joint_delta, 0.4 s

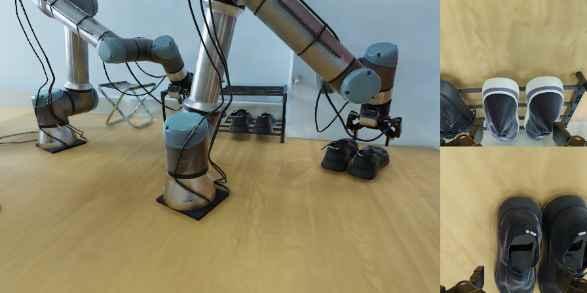R joints 27 -76 116 -144 -68 -55, 457 -781 117, 43 -4 -90, 9 100 0, 88. L joints 7 -76 104 -109 -51 -104, 361 -94 179, 61 20 -77, -30 95 1, 87. Camera -482 -831 426, 76 53 -38, 57 -82 -1

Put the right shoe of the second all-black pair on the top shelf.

R513534506455497514500 L500500500500500500501
